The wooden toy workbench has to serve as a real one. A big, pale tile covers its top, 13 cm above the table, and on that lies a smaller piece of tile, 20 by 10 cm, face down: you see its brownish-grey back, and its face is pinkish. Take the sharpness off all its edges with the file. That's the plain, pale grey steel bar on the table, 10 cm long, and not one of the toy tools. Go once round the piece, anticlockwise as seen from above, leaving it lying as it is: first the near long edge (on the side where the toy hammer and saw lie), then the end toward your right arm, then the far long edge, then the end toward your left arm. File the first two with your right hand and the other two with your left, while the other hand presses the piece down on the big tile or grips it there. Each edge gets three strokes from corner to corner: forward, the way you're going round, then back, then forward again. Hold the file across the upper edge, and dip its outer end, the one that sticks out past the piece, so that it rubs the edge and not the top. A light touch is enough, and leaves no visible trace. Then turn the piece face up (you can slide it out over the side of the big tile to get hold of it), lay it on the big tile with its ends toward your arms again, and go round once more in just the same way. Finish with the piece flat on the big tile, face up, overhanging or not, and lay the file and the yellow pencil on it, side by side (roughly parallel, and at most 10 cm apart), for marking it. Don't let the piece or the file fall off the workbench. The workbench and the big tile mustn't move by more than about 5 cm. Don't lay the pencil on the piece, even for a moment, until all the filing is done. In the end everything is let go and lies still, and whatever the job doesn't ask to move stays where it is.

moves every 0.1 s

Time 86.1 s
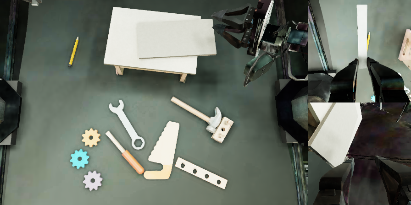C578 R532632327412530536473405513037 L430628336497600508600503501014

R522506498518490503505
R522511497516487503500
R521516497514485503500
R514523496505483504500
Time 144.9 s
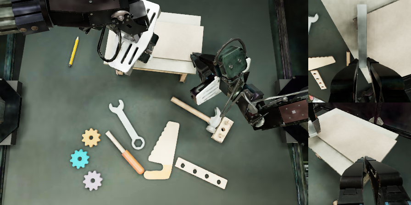C578 R519645310444535575580499560000 L495636306516599501541492591014

R500504497 L498494473
R500504497 L500485488502508499490
R500504497 L502478500503515501490
R509492496 L503479506503517502490
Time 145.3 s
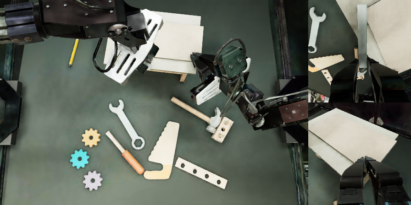C578 R520645310444535575580499560000 L495633301515599501552491585014

R517480494 L505485508503515502490
R521472494 L505492509502512502490
R527472495500500502515 L505495508502512502490
R533477495500500501515 L505497508503513502490
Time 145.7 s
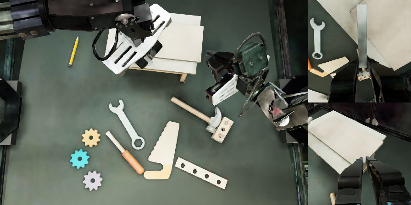C578 R528638308444537574579498561008 L496631302511599501566492574014

R534481495500500501511 L505497508503512502490
R536485494501500501517 L504497509503512502490
R538487494501500500516 L504497509502513503490
R537488494501500500509 L505497509502512502490
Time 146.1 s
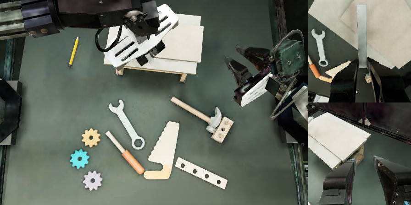C578 R541633307444537574579499561029 L497632304507600502578493562014

R537489495501500500517 L504498509503512502490
R538490494501500500516 L505498509503513502490
R537491494501500499509 L505498508503513502490
R537490494501500499516 L504498509502513502490
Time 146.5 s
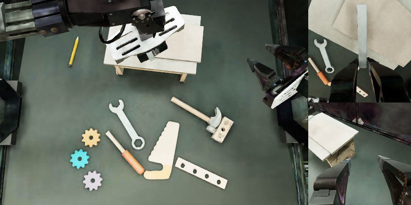C578 R554629305444536574580500561048 L498632305503600504588495548014

R539490495501500499515 L504498510503513502490
R537490495502499499509 L504497510503512502490
R522494497 L505498510503514503490
R509497500 L505499511504517503490
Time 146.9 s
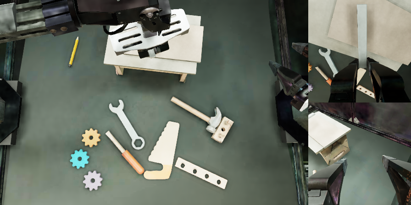C578 R565627304442536573578499562060 L499633307500600506595498531014

R503498502 L505500511504519503490
R501498501 L506500511504519503490
L506507511504517503490
R499498500 L505514510504515503490
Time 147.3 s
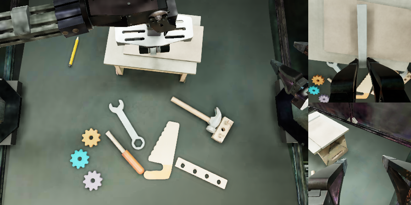C578 R566627304443536574579499561060 L500636309496599510600503508014

R499498500 L504514508503509501490
L502513506501503500490
R499499499 L501511504
L500509503
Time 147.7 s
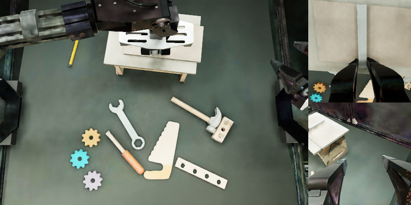C578 R565626304443535574579498561060 L500641310496599512600504503014

L500505503500500499520
L500501503500500499520
L500500503500500499516
hold
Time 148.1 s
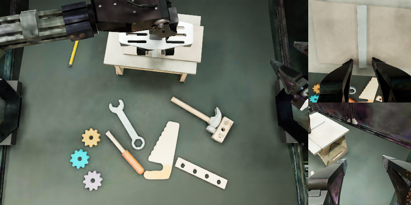C578 R565626304443535574579498561060 L501642310496599512600504503032

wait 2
L500499502
L500485502
L500470502
L489464505504501496500
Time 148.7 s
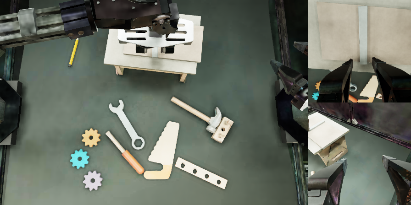C578 R565626304443535574579498561060 L499638310495599512600505503033

L478466509508501492500
L477470510509502491500
L472476510509502492500
L466483510509501493500
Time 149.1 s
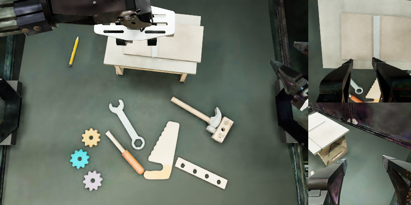C578 R565626304443535574579498561060 L490630312502598522600497501033

L462484511509500493500
L473488509506500494500
L472494511506501495500
L467499512507501495500
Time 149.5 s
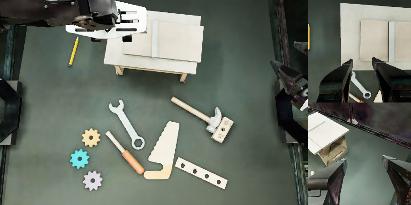C578 R565626304443535574579498561060 L478628314508595530600492499033

L462499514509501494500
L473499511507501495500
L474506510506502496500
L471513511506502498500
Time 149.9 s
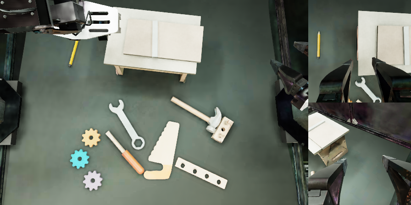C578 R565626304443535574579498561060 L467630317514592537599487496033

L466517513507502498500
L476513510505501498500
L478516509504502499500
L476522509504502500500
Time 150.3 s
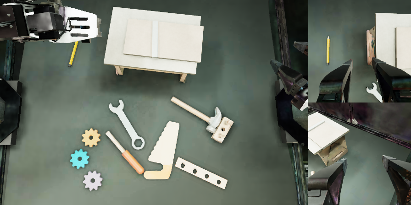C578 R565626304443535574579498561060 L457635319516589542599486493033

L471527510504502501500
L479520508503502501500
L480521508503502501500
L477527508502502501500
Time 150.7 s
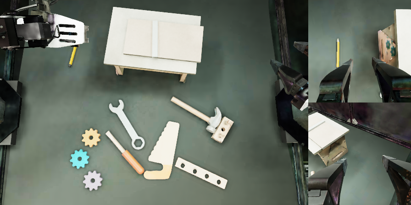C578 R565626304443535574579498561060 L449643321516588545599487490033

L473531509502502502500
L481522507
L482525506500501503500
L481530506500501504500
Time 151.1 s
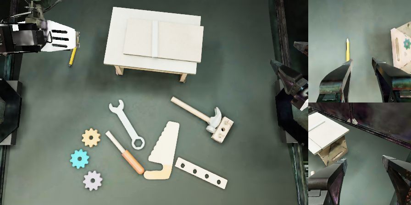C578 R565626304443535574579498561060 L442652323516588546599489488033

L478534507499501505500
L482528505499501504500
L489526504498501505500
L493526502497501506500
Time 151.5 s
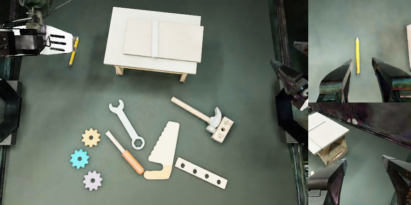C578 R565626304443535574579498561060 L437660324512589544599493487033

L496524501497500506500
L496521500497500506500
L496518500497500505500
L497515501498500504500
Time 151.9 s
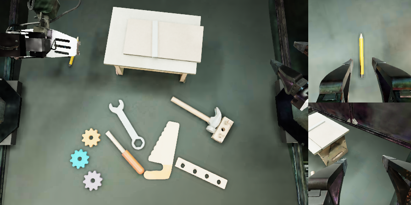C578 R565626304443535574579498561060 L436666324507591541599498486033

L498513502498500503500
L499511502499501503500
L499511502
L499511501499500502500
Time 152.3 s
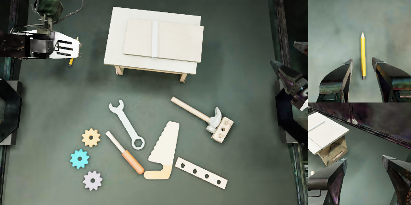C578 R565626304443535574579498561060 L435670324506591540599500485033

L499509501
L498506501
L499504501
L499503501
L499503501
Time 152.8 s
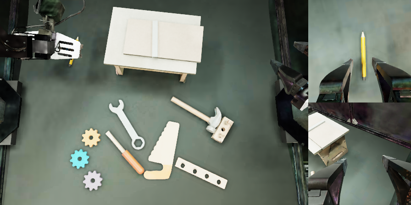C578 R565626304443535574579498561060 L435671324505592540599501485033

L499503501
L499502501
hold
hold
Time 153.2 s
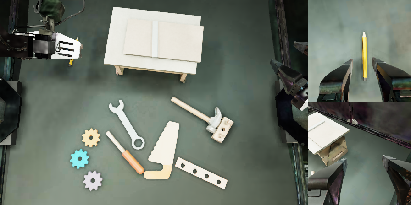C578 R565626304443535574579498561060 L435671324504592540599502486033

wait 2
L503502501500500500505
L505503502500500500505
L506505503
L505505503
